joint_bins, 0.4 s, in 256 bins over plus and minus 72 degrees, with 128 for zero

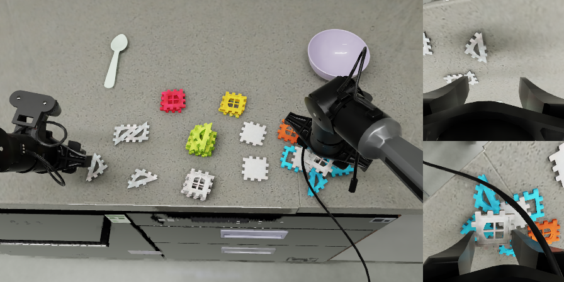R joints 26 98 -71 -12 69 68, 303 -200 60, 13 -14 -98, 60 80 -3, 47. L joints 3 73 -49 -7 47 18, 288 299 90, 43 -13 -89, 20 98 -5, 62. Camera 4 -5 715, 45 4 -89, 2 -100 -3

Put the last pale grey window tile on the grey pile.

140 132 119 138 129 62 6 128 128 128 128 128 128 186
